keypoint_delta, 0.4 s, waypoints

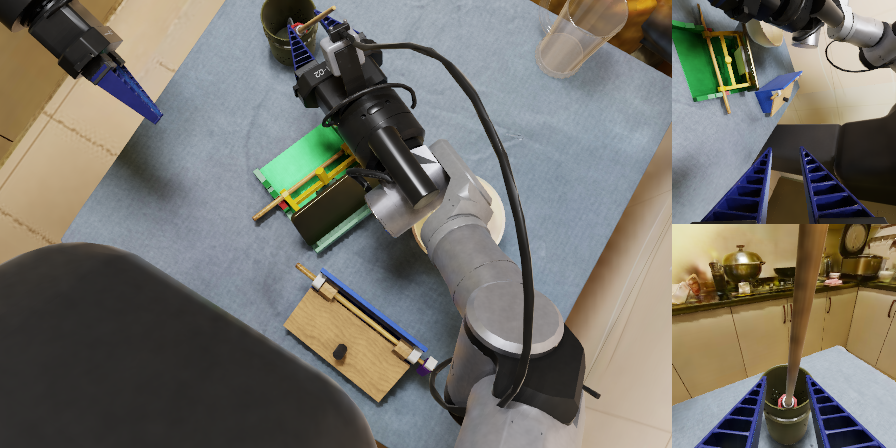R -42 747 403, -52 11 84, 85 -1 53, 40. L -212 661 244, 69 44 -57, 18 -87 -46, 30. Camera 904, 0 99 17, 100 0 0

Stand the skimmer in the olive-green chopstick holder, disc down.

R519495468497500496504500501 L500500500501496498499504502
